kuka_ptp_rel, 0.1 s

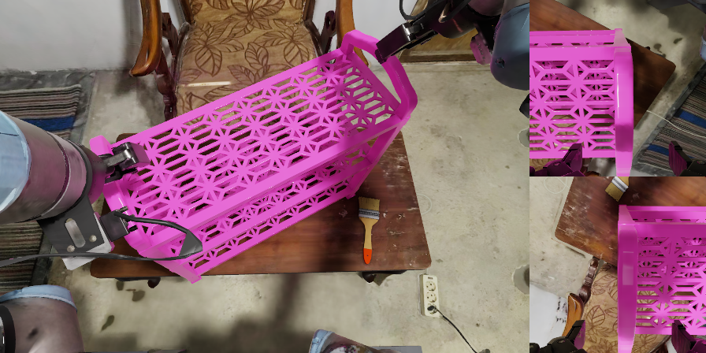R joints 70 -95 95 -107 -72 -44, 568 -280 532, 38 19 -91, -46 89 -1, 88. L joints 25 -125 109 -73 -65 -92, 321 193 532, 38 19 -91, -45 89 0, 87. Camera 135 -35 943, 42 -1 -91, -2 -100 0

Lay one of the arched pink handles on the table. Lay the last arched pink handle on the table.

R: PTP_REL {A1 0.20, A2 0.34, A3 0.25, A4 -0.57, A5 -0.09, A6 0.19}
R: GRIP(68.3)
L: PTP_REL {A1 0.50, A2 -0.03, A3 0.68, A4 -0.92, A5 0.03, A6 0.60}
L: GRIP(67.8)
